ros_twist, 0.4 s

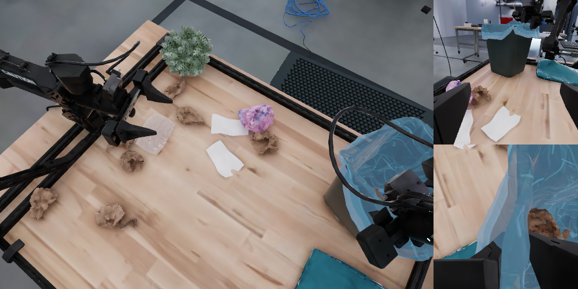R 128 -229 205, 17 41 -90, 93 -37 1, 17. L 65 225 183, 29 -96 -2, -95 -29 5, 80. Camera -110 -60 710, 33 25 -91, 57 -82 -1

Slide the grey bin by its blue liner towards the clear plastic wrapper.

right_twist: {linear: {x: -0.032, y: 0.038, z: 0.000}, angular: {x: 0.01, y: 0.02, z: -0.02}}
right_gripper: {position: 0.000}
left_twist: {linear: {x: 0.000, y: 0.000, z: 0.000}, angular: {x: 0.00, y: 0.00, z: 0.00}}
left_gripper: {position: 0.080}
